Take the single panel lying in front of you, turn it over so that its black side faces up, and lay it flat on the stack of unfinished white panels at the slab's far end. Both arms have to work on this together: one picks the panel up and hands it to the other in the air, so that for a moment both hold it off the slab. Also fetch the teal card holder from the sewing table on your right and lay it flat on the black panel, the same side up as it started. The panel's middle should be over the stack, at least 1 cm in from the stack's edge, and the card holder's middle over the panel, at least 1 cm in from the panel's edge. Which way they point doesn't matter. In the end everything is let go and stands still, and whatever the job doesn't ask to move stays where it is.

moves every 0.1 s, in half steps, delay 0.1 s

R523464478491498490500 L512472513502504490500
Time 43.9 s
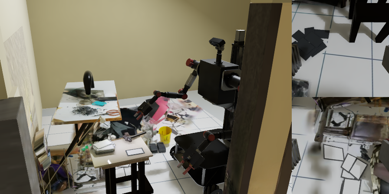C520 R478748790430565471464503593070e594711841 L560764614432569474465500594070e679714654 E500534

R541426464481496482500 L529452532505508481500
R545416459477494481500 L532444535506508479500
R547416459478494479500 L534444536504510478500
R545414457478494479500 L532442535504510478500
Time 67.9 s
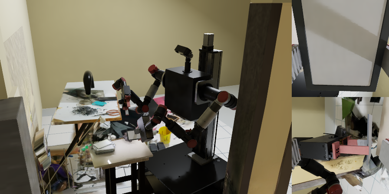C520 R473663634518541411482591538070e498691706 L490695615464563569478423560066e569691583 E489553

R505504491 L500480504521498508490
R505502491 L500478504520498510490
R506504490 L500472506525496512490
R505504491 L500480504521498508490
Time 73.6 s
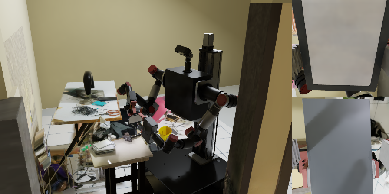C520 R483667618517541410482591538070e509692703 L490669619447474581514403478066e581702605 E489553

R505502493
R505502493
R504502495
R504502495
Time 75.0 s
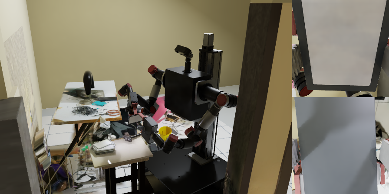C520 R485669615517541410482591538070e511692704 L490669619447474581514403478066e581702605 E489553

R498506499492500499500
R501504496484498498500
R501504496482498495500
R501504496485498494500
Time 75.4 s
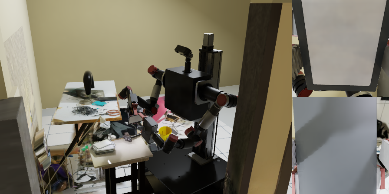C520 R485670615519532407482594529070e515695706 L490669619447474581514403478066e581702605 E489553

R502504494487498495500
R502502494489500496500
hold
hold
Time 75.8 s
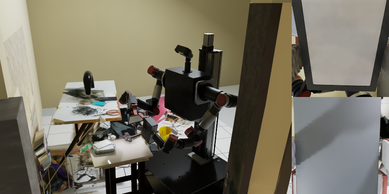C520 R485670614520524405484596521070e519697708 L490669619447474581514403478066e581702605 E489553

hold
hold
R500500500500500500488
R500502500500500500488
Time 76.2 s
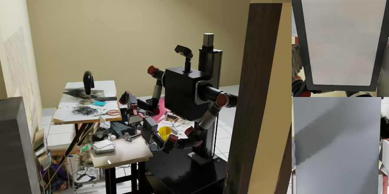C520 R485670614520524405485597521066e519697708 L490670619447474581513403478066e581702605 E489553

R500500500500500500493
R500500500500500500493
R500500500499500502493
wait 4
L502500501500500500514
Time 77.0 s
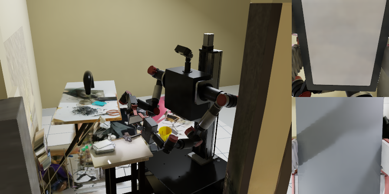C520 R485670614520524405484597521066e519697708 L490670619447474581514403478066e581702605 E489553

L500500500500500500505
hold
hold
hold
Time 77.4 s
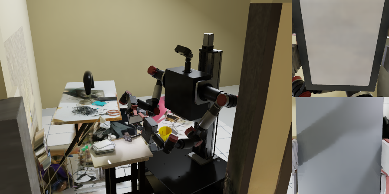C520 R485670614520524405484596521066e519697708 L490670619447474581514403478070e581702605 E489553

hold
L508500490
L514500480
L514498475
L508498484
L519462473
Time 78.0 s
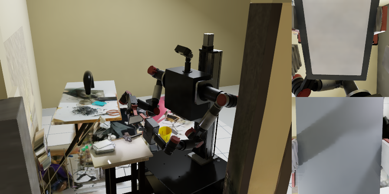C520 R485670614520524405484597521066e519697708 L492669616447474581514403478070e582702602 E488553

L530426456
L532416450
L532414450
L518452470
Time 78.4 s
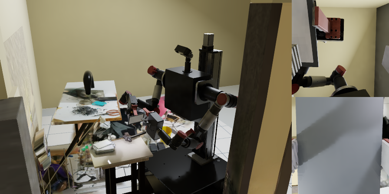C520 R485670614520524405484597521066e519697708 L499654606447474581513404477070e580701596 E488553

L505490493
hold
hold
R497506497502498501490e494498498
R486524486510498508490e481492493
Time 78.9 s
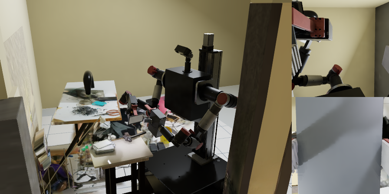C520 R485671613521525405484596521066e518696707 L500650604447474581514404478070e579700593 E488553

R474546473518496520490e469486486
R462566466526494527490e456478481
R447580465534492535490e445472476
R434588470540488541490e437462474
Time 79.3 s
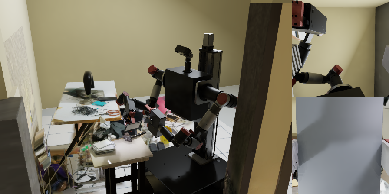C520 R477685607518546413464585538066e510692704 L500650604447474581514404478070e579700593 E488553

R422588485543486544490e435456473
R412582500546486548490e435450475
R402572516550484549490e437444475
R395558532548484547490e440440477
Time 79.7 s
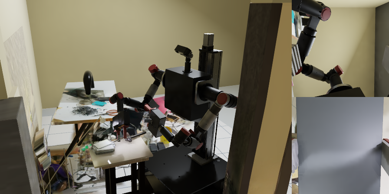C520 R459705606504578437433549556066e497682699 L500650604447474581514404478070e579700593 E488553

R397540544546484541490e447442482
R404524549544486536490e455442485
R417510547536490529490e464450488
R438502538526492521490e475464492
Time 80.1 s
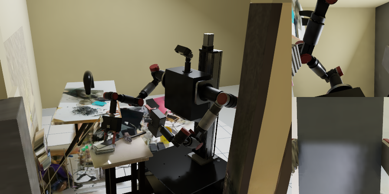C520 R439711616486592465418509557066e487671695 L500650604447474581514404478070e579700593 E488553

R463498522516494513490e487478495
R486498508507498505490e494490498
hold
hold
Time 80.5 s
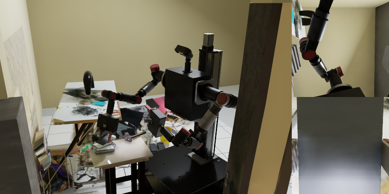C520 R434711619481594472417500555066e485667694 L500650604447474581514404478070e579700593 E488553

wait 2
R500502500
R500506500
R500508500
R500508500
R500508500
R500508500
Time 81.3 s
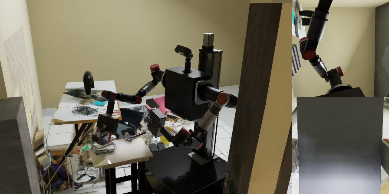C520 R434712619481594471417500555066e485667695 L500650604447474581514404478070e579700593 E488553

R500508500
R500508500
R500508500
R501508498e512504496
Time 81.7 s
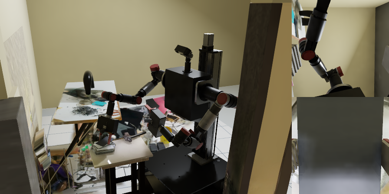C520 R434714619481594471417500555066e485668695 L500650604447474581514404478070e579700593 E488553

R501508498e512504496
R503508499
R500508500
R500508500
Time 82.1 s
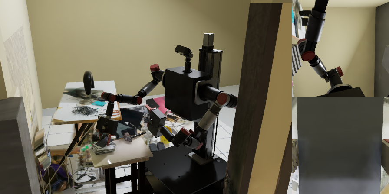C520 R432716620481594472417500556066e486669695 L500650604447474581514404478070e579700593 E488553

R500508500
R500508500
R500508500
R500508500
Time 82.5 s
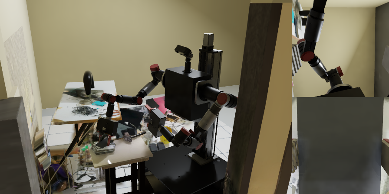C520 R433717620481594472417500556066e486669695 L500650604447474581514404478070e579700593 E488553

R500506500
R500500500
R500500500
R500500500
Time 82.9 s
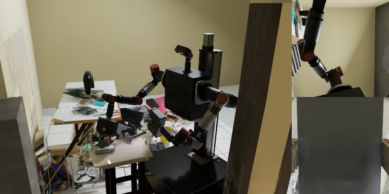C520 R432718619480594472417500556066e486669695 L500650604447474581514404478070e579700593 E488553

R501498503
R502498501
hold
hold
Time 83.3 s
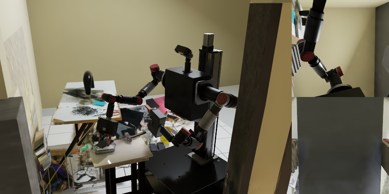C520 R432717619480594472417500556066e486669695 L500650604447474581514404478070e579700593 E488553

R500500500500500500514
R500500500500500500505
hold
hold
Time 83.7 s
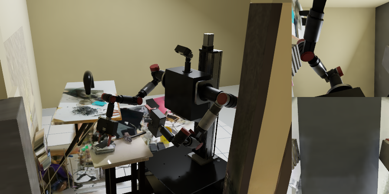C520 R432717619480594471417500556070e486669695 L500650604447474581514404478070e579700593 E488553

hold
hold
R500486500
R500472500
R497444514500504500500
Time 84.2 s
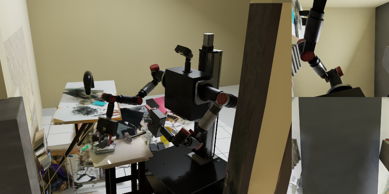C520 R433716620481594472417500555070e486669695 L500650604447474581514404478070e579700593 E488553

R494422526498508499500
R490420541496514500500
R489426556496520500500
R490430558498520499500
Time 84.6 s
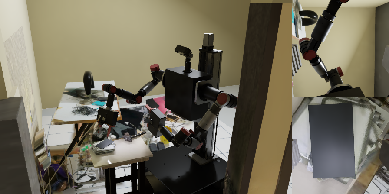C520 R432698628478593471422501563070e484666694 L500650604447474581514404478070e579700593 E488553

R488428558498518499500
R488426560496520499500
R488428560496520499500
R488428558497518501500e494468500
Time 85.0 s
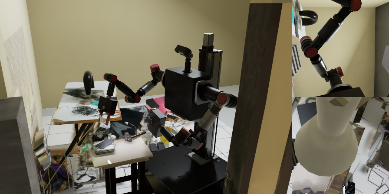C520 R430683641476593473433504574070e482663695 L500650604447474581514404478070e579699593 E488553

R488426558498520499500e497460501
R494456532498512499500
R499488508
L500510500
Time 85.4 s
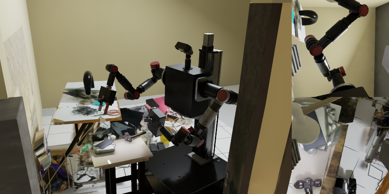C520 R428673648473593474439504579070e481658695 L500649604447474581514403478070e580696594 E488553

L500512500
L500508500
L500506500
hold
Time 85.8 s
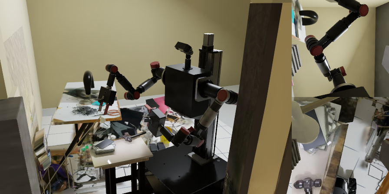C520 R428673648473593474439504579070e481659695 L500650604447474581514403478070e581696594 E488553

hold
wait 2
R488502519499506497500e493504508
R455512573494522493500e477518527
R420528645488542491500e462538554
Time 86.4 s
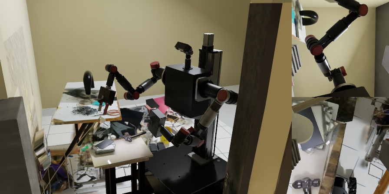C520 R424674655473593474445507583070e478662700 L500650604447474581514403478070e581696594 E488553

R407540711489560489500e452552580
R417546762489572489500e448558600
R442542789490578494500e455558614
R478534786494578498500e465554617
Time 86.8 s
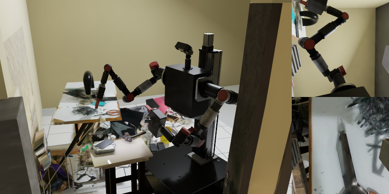C520 R406683708468593481495519598070e469672717 L501650604447474580514403478070e581696594 E488553

R505522754497570501500e476544611
R521510697499554504500e486530589
R519502617500532504500e494516554
R507500542502512501500e498506521
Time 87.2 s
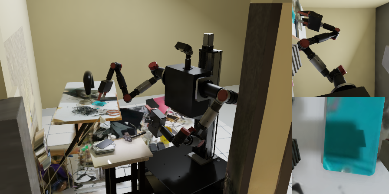C520 R409686752460592495535520591070e464679735 L500650604447474581514403478070e581696594 E488553

R502498507
hold
hold
hold
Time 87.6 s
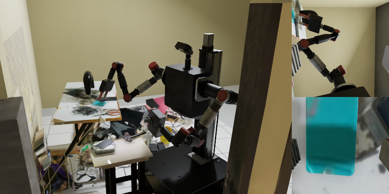C520 R410686752461592496536519591070e464679738 L500650604447474581514403478070e581696594 E488553

R499502497
R497504497
R495506496
R497506497
R497506497
R495506496500498500500
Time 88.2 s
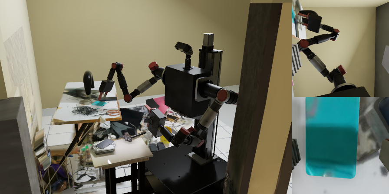C520 R409687752461592496536519591070e465680737 L500650604447474581514403478070e581696594 E488553

R497504497
R496504499
R494506498
R497506497500498500500
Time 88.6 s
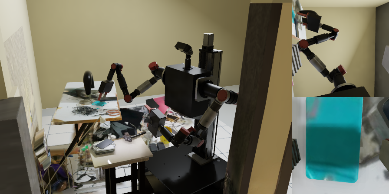C520 R408689752461592496535519592070e466680737 L500650604447474581514403478070e581696594 E488553

R497506497
R497506497
R497506497
R495506496
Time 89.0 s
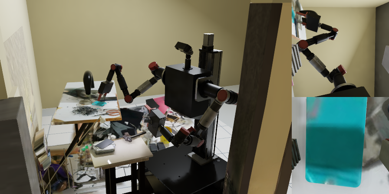C520 R407690751461592496534519592070e466681736 L500650604447474581514403478070e581696594 E488553

R497506497498498499500
R497504497
R494504498
R496506499
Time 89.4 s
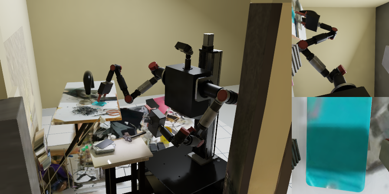C520 R406691750461592495534520592070e467681736 L500650604447474581514403478070e581696594 E488553

R499504497
R499504497
R500506500
R500506500
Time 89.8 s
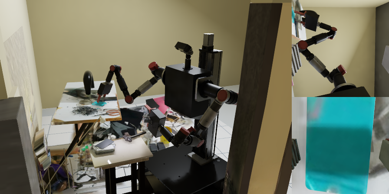C520 R406692750461592495533520592070e468682736 L500650604447474581514403478070e581696594 E488553

R500508500
R500508500
hold
R500504500
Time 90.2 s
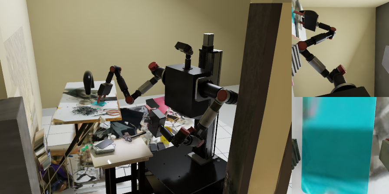C520 R406694750461592495533519592070e468683736 L500650604447474581514403478070e581696594 E488553

R500506500
R501506498
R501506498
R500508500
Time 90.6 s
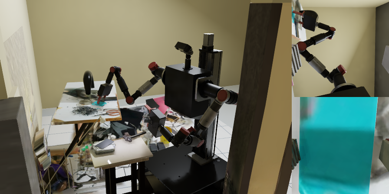C520 R406695750461592495533519592070e469683736 L500650604447474581514403478070e581696594 E488553

R500506500
R500500500
hold
R502500501
R503498499
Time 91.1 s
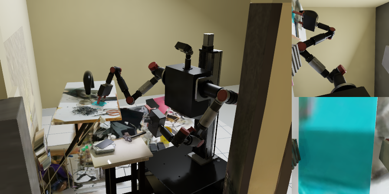C520 R406695750461592495534520592070e470684736 L500650604447474581514403478070e581696594 E488553

R503496499
hold
hold
hold
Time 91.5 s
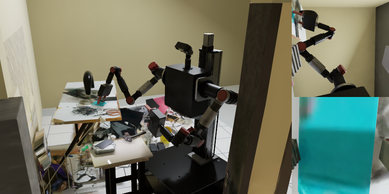C520 R406695750461592494533520592070e470684735 L500650604447474581514403478070e581696594 E488553

R499500497
R496498494
R497498492
R498500493
R498500493
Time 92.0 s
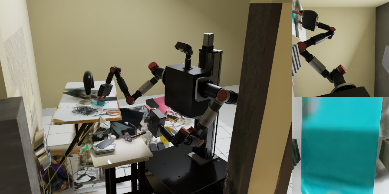C520 R406695749461592494533520592070e470684735 L500650604447474581514403478070e581696594 E488553

R497500492
R497500492
R498500495
R498502495507502498500
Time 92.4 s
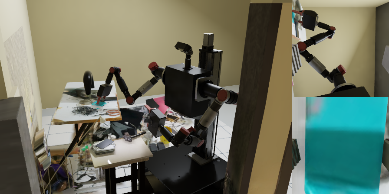C520 R405695748461592495534519592070e470683734 L500650604447474581514403478070e581696594 E488553

R496504494513504494500
R497504497511504494500
R497502497512504496500
R497504497515504495500
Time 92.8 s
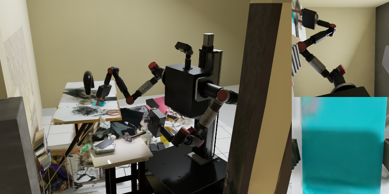C520 R405696747465594504537510592070e469683733 L500650604447474581514403478070e581696594 E488553

R497504497508502497500
R497502497508504497500
R496504499512504496500
R498502499508502497500
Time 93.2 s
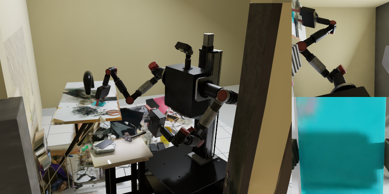C520 R404697746468594513540501592070e469682732 L500650604447474581514403478070e581696594 E488553

R500500500
hold
hold
hold
R501500498500500500488
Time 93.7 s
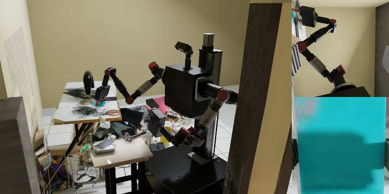C520 R404697746469594514540500592070e469682731 L500650604447474581514403478070e581696594 E488553

R501500498500500500488
R500500500500500500492
R500500500500500500492
R500500500500500500492
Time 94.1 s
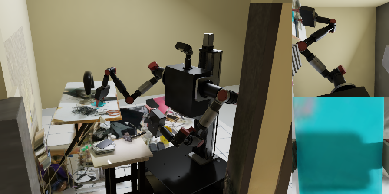C520 R404697746469594514540500592067e468681731 L500650604447474581514403478070e581696594 E488553

R500484500
R500468500
R504440484500496500490
R505418470500490500490
R509416454499486502490
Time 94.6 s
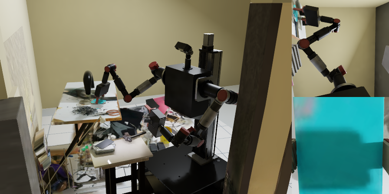C520 R405688743469594513538500593067e465676729 L500650604447474581514403478070e581696594 E488553

R514422441499484502490
R516422437500482500490
R515422439500482500490
R513422439499482502490
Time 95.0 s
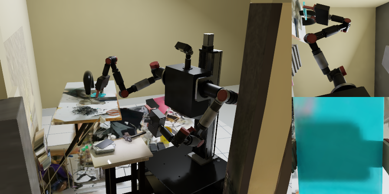C520 R408668730467594508525500597067e459663724 L500650604447474581514403478070e581695594 E488553

R516426437498482506490
R509452465500490500490
R500484494e492478516
R500496500e492494514
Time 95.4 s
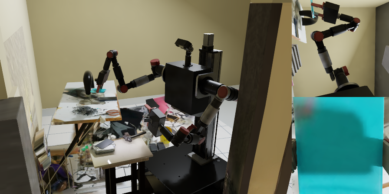C520 R410658721466594505516501599067e458654721 L500649604447474581514403478070e582691594 E488553

L500512500
L500512500
L500508500
L500504500
